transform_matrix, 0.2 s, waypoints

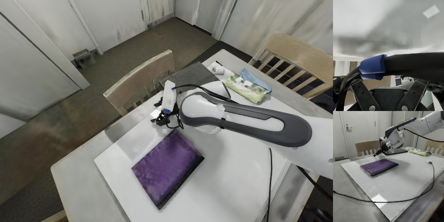R 889 82 21, 54 57 -62, -68 73 8, 88. Camera 655 194 544, 34 -29 -89, -65 -76 0
matrix: -0.498 -0.676 0.543 0.889 -0.377 0.733 0.567 0.082 -0.781 0.078 -0.620 0.021; gripper: 0.088

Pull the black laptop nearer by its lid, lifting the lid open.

matrix: -0.502 -0.665 0.553 0.894 -0.363 0.742 0.563 0.072 -0.785 0.082 -0.613 0.006
